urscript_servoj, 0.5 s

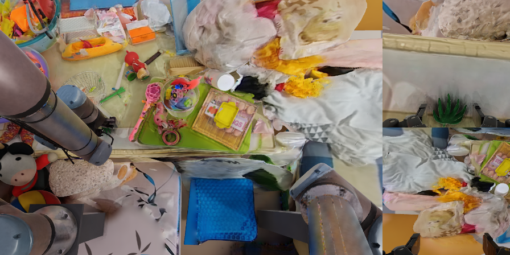R joints 45 -127 110 -95 -71 -41, 376 -478 634, 49 -2 -87, -1 100 -2, 87. L joints 62 -46 141 -183 -90 -32, 381 369 20, -1 0 -100, -8 100 0, 66. Camera 80 4 958, 31 0 -95, 0 -100 0
servoj([0.7928, -2.2141, 1.9126, -1.6565, -1.2308, -0.7205]) # right
rq_move(2) # right
servoj([1.0884, -0.8105, 2.4540, -3.1999, -1.5783, -0.5536]) # left
rq_move(63) # left

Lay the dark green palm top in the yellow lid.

rq_move(0) # right
servoj([1.0879, -0.7833, 2.4487, -3.2245, -1.5776, -0.5517]) # left
rq_move(65) # left
